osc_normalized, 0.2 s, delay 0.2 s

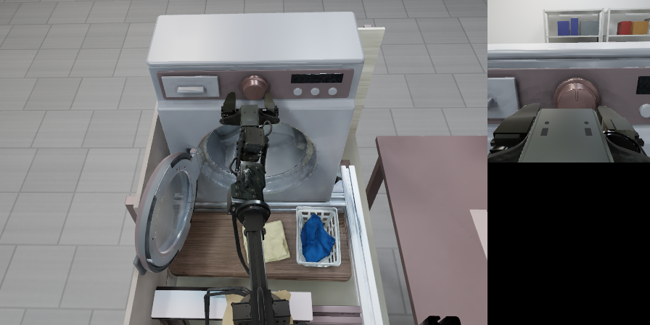R 309 23 421, 100 4 0, 4 -100 -2, 51. Camera -201 -3 927, 59 5 -80, 3 -100 -4

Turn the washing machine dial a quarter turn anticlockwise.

[-0.007, -0.016, 0.010, 0.000, 0.009, -0.004, -0.16]
